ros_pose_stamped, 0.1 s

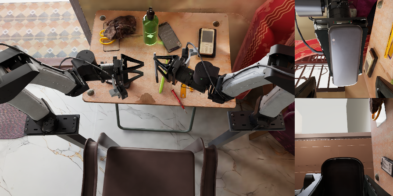R 185 -20 157, 54 83 -8, -3 -8 -100, 45. L 155 46 162, 8 -100 -5, -4 5 -100, 66. Camera -219 15 886, 34 1 -94, -2 -100 -2
right_pose: {position: {x: 0.1849, y: -0.0196, z: 0.1573}, orientation: {x: -0.707, y: 0.204, z: -0.198, w: 0.648}}
right_gripper: {position: 0.0450}
left_pose: {position: {x: 0.1548, y: 0.0464, z: 0.1617}, orientation: {x: -0.042, y: 0.724, z: -0.688, w: 0.015}}
left_gripper: {position: 0.0657}

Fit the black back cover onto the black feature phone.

right_pose: {position: {x: 0.1803, y: -0.0185, z: 0.1737}, orientation: {x: -0.689, y: 0.193, z: -0.193, w: 0.672}}
right_gripper: {position: 0.0417}
left_pose: {position: {x: 0.1579, y: 0.0423, z: 0.1744}, orientation: {x: -0.038, y: 0.709, z: -0.704, w: 0.025}}
left_gripper: {position: 0.0661}
